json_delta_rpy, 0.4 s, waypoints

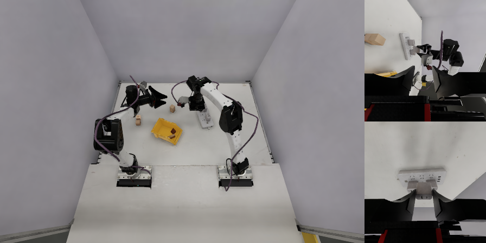R 408 -104 132, 6 9 -99, 97 21 8, 48. L 393 130 235, 51 -83 -23, 4 -24 97, 54. Camera -184 18 974, 49 0 -87, 0 -100 0

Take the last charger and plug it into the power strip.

{"right": {"position": {"x": -0.1, "y": -9.5, "z": -22.3}, "rotation": {"roll": -3.3, "pitch": 1.0, "yaw": 0.4}, "grip": 0.04}, "left": {"position": {"x": -0.6, "y": -0.3, "z": 0.3}, "rotation": {"roll": 0.0, "pitch": 0.0, "yaw": -0.1}}}
